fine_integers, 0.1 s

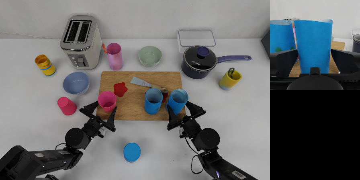R 323 -175 148, 91 42 -3, 42 -91 -7, 71. L 323 112 139, 86 -50 3, -50 -86 -8, 68. Camera 43 -12 789, 47 1 -88, 1 -100 -1
32341,-17454,14756,-19977,-3657,-19178,7083,32345,11190,13917,19033,-5924,19982,6775

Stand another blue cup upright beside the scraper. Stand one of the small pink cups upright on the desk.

32303,-17467,14756,-19965,-3656,-19188,8820,32224,11281,13866,19038,-5945,19983,8788
